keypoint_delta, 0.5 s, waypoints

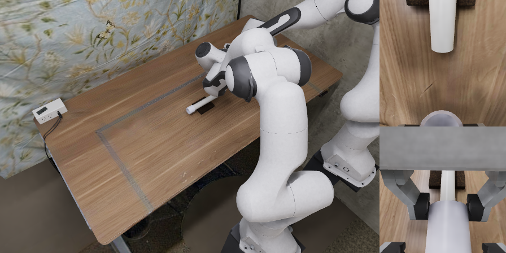R 196 932 975, -37 87 -34, -65 2 76, 60. L 165 927 954, 39 87 31, -63 1 78, 33. Camera 1035, 0 81 59, 100 0 0

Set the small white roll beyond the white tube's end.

R498501501470501536525498472 L500500500520500475478501526
